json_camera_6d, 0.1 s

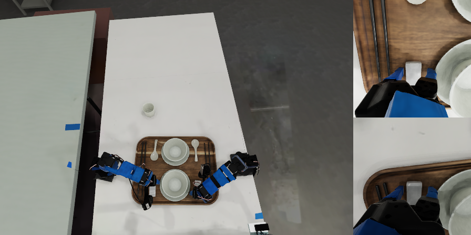R 96 346 819, 1 47 88, -99 -10 6, 43. L -115 304 847, 4 47 88, 100 -3 -2, 41. Camera 912, -2 -46 -89
{"right": {"position": [0.096, 0.346, 0.819], "rotation": [-0.121, 0.879, -0.462, -0.993, -0.103, 0.063], "gripper": 0.043}, "left": {"position": [-0.115, 0.304, 0.847], "rotation": [-0.019, -0.885, 0.466, 0.999, -0.034, -0.023], "gripper": 0.041}}

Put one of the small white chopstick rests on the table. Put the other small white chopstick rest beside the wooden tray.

{"right": {"position": [0.093, 0.347, 0.824], "rotation": [-0.133, 0.878, -0.459, -0.991, -0.112, 0.071], "gripper": 0.022}, "left": {"position": [-0.111, 0.302, 0.852], "rotation": [-0.019, -0.884, 0.467, 0.999, -0.035, -0.026], "gripper": 0.022}}
